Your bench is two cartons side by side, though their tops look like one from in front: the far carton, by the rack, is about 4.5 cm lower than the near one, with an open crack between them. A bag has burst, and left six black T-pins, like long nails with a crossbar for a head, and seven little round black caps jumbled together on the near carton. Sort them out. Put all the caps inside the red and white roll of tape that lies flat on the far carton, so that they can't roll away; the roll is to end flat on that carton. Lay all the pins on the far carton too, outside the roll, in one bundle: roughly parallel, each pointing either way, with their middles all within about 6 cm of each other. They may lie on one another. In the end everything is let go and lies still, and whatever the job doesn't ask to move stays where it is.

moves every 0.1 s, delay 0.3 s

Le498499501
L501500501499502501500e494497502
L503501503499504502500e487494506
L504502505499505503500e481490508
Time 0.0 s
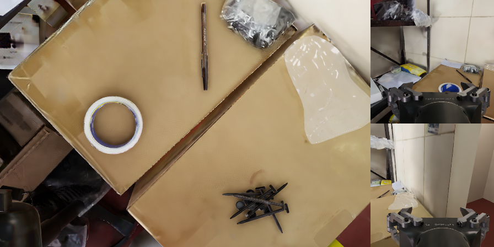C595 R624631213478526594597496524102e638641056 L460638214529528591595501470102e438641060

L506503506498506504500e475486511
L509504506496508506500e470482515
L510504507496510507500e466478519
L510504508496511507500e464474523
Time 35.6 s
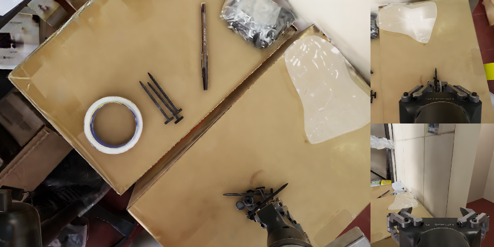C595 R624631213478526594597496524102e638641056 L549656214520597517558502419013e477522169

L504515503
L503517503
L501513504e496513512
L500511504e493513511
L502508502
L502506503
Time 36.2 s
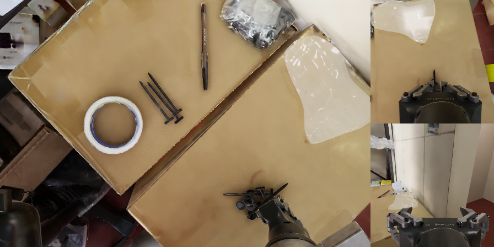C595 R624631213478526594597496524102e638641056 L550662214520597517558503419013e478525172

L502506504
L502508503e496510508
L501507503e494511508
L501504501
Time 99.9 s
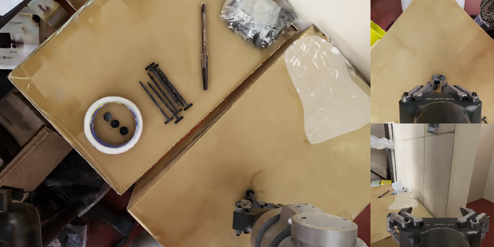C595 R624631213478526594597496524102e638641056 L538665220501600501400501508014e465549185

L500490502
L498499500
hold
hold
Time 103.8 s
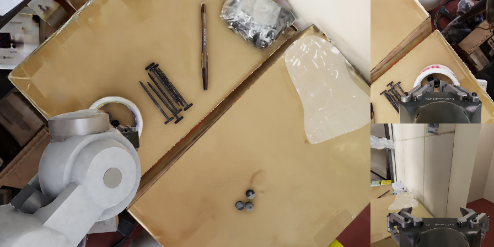C595 R624631213478526594597496524102e638641056 L482677249501600508400501496014e434560175

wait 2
L500500501500499500514
L500499501500499500509
L500484501500500501506
L500468500
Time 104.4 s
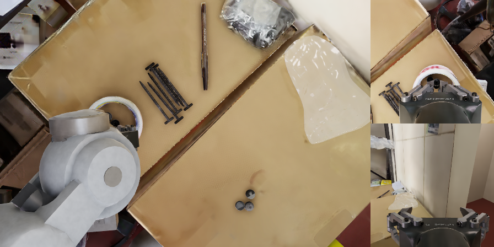C595 R624631213478526594597496524102e638641056 L482678249501600508400502496015e434559175

L515457497
L527456490499500499500
L534468486
L533479487
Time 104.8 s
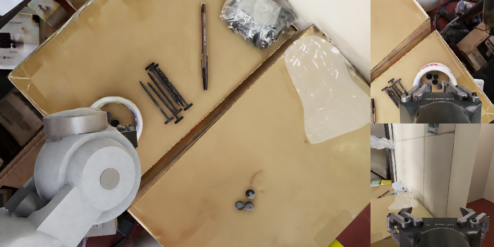C595 R624631213478526594597496524102e638641056 L481670249500600508400500495022e435556175

L533487484e516485503
L522490490e512489502
L521492491499501500500
L526493487
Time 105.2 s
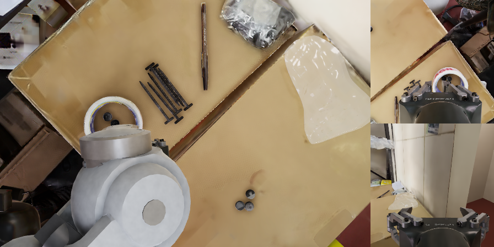C595 R624631213478526594597496524102e638641056 L494659244501600506400501494022e439549174

L534490485
L522492490
L522497489499501500500
L528499487
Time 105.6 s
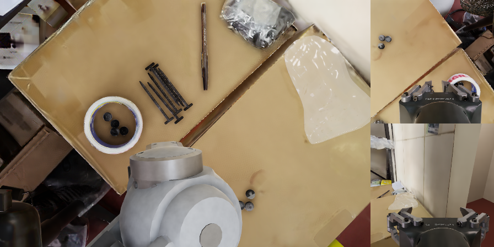C595 R624631213478526594597496524102e638641056 L504656239501600505400501495022e445545176

L537498485499500500500
L523499489
L522501489499501500500
L527503487
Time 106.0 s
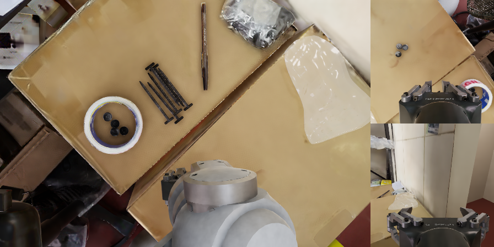C595 R624631213478526594597496524102e638641056 L516654234501600504400501495022e451543178

L533503484498501499500
L522501488
L518501492
L518501493
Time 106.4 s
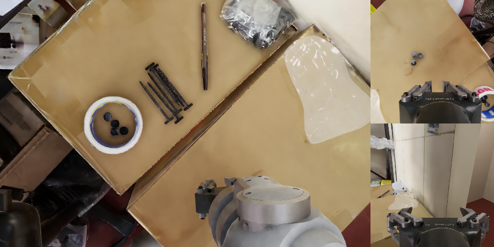C595 R624631213478526594597496524102e638641056 L525655230501600503400501495022e457542180

L518501492
L514500493
L511500495
L509500496
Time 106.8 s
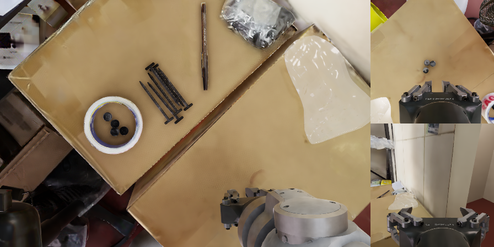C595 R624631213478526594597496524102e638641056 L532656226501600502400501495022e463543182

L508500496e503507504
L509500496e502507504
L509500496
L508499497499500500500
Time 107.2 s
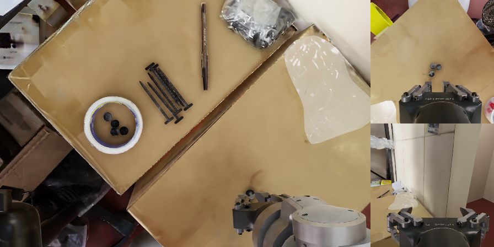C595 R624631213478526594597496524102e638641056 L536657224501600502400501496022e465543182

L505499497
L502499499
hold
hold
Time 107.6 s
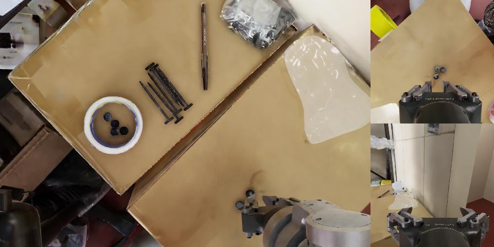C595 R624631213478526594597496524102e638641056 L539657223501600502400501496022e467544184

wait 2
L501508499
L500515500
L500517499
L499514499
L500512499
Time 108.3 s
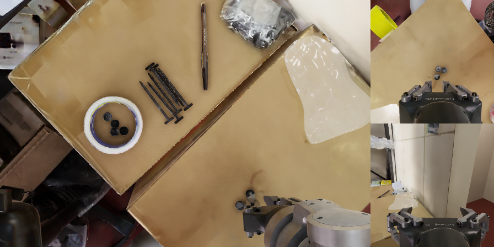C595 R624631213478526594597496524102e638641056 L539659223501600502400502496022e467545184

L499510500e497513505
L499509499e496514505
L500508499
L500507500
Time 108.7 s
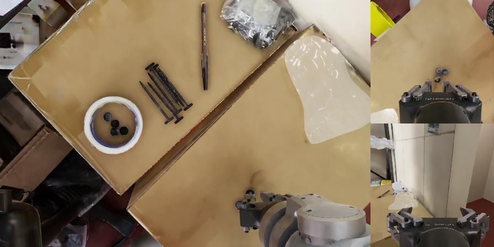C595 R624631213478526594597496524102e638641056 L539664223501600502400501496022e467548185

L500506500
L500504500
L499502500
hold
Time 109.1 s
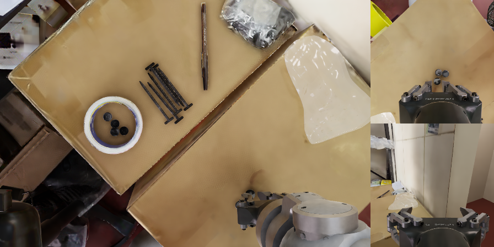C595 R624631213478526594597496524102e638641056 L539667223501600501400501496022e467552187

hold
L500501500500499500478
L500502500500499500478
L500501500500500500487
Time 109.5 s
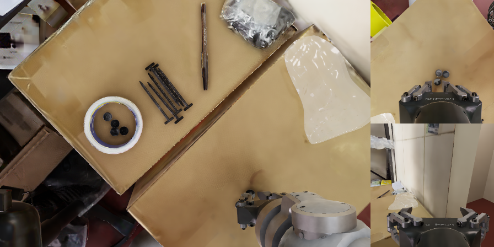C595 R624631213478526594597496524102e638641056 L539667222501600501400501496022e467552187

L500501500500500500487
L500501500500500500487
hold
L499489500
L498477500
L485467510501499500490
L473464517501498500490
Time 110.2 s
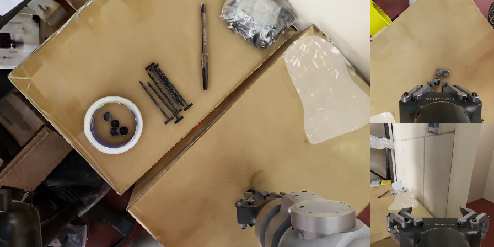C595 R624631213478526594597496524102e638641056 L539667222501600501400501495014e466551186

L466474520500497500490
L469485520
L468492519500497500490e485491490
L479494513e494489492
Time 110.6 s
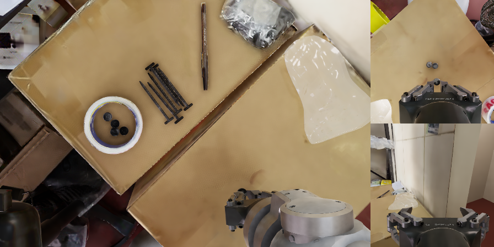C595 R624631213478526594597496524102e638641056 L532656226501600501400501494014e461547183

L479498514
L474503515500498500490
L466506520500496500490
L479504513
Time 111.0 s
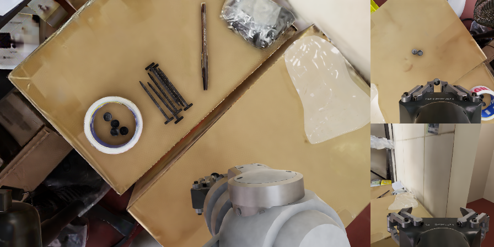C595 R624631213478526594597496524102e638641056 L521653232501600501400501491014e455544180

L480504512
L475506515500499500490
L467508519500497500490e489505497
L479505513
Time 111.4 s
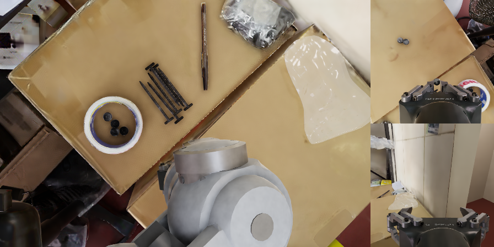C595 R624631213478526594597496524102e638641056 L511655238501600501401501489014e450546179

L479504513501497500490
L474505516
L466508518500497500490
L478505513
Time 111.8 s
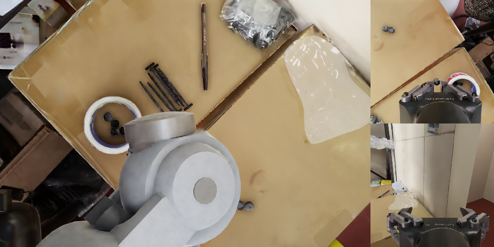C595 R624631213478526594597496524102e638641056 L501658244501600501401501487014e446549178

L481510512
L478516514500498500490
L473519514500497500490
L482512511e492514501
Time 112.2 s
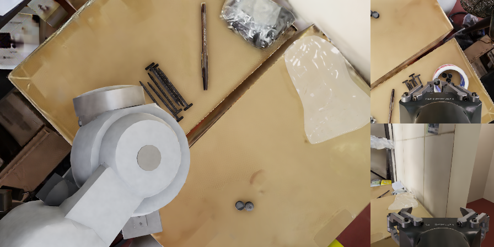C595 R624631213478526594597496524102e638641056 L491661249501600501401501484014e443551178

L492513505e495513502
L500515502
L500516501
L499513502
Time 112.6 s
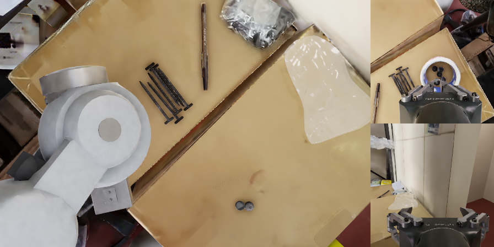C595 R624631213478526594597496524102e638641056 L483667253500600501402501482014e441556179

L499510502
L500508502
L500506502
L500506501
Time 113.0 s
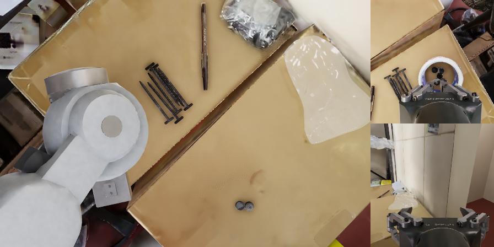C595 R624631213478526594597496524102e638641056 L483674253501600501402501482014e441560180

L500507501
L499507501
L499504501
hold
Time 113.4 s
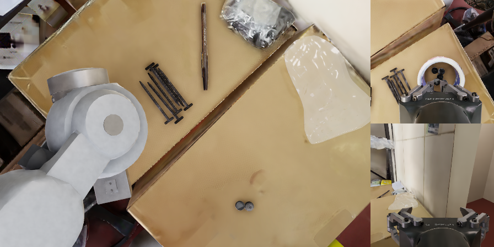C595 R624631213478526594597496524102e638641056 L483677254501600501402501482014e441561180

L500499502
L500499502
hold
hold
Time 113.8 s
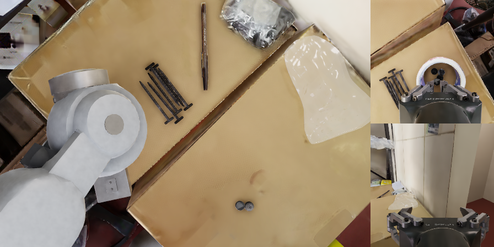C595 R624631213478526594597496524102e638641056 L482678254501600501402501482014e441562181

hold
L501499500500499500514
L500499500500499500509
L500484500500498500507
L500469500500496500500
L507460497500489500500
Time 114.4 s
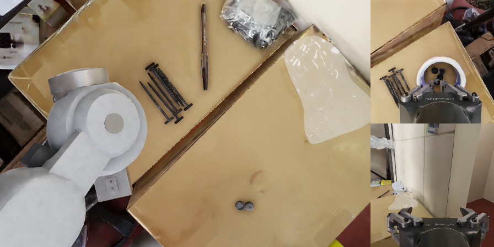C595 R624631213478526594597496524102e638641056 L482678254501600502402501482018e442562181

L514463491500483499500
L523472485500483499500
L527480481500484500500
L521489484499489500500
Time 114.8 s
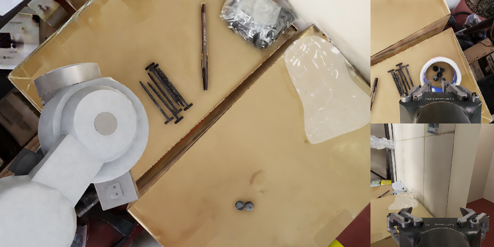C595 R624631213478526594597496524102e638641056 L484665252501600501406501466022e442556179

L522490484499489499500
L525488482500485500500e511482497
L523490484500490500500e512481498
L522492483500490500500
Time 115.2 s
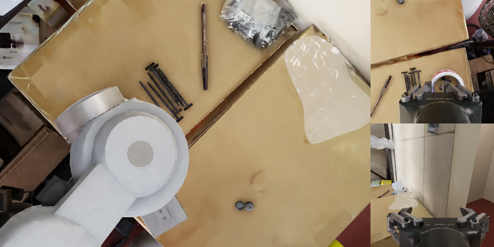C595 R624631213478526594597496524102e638641056 L491659246501600501414502449022e443551177

L522495480499485500500
L522495483499490500500
L523496483499489500500
L527498480499485499500e514488500
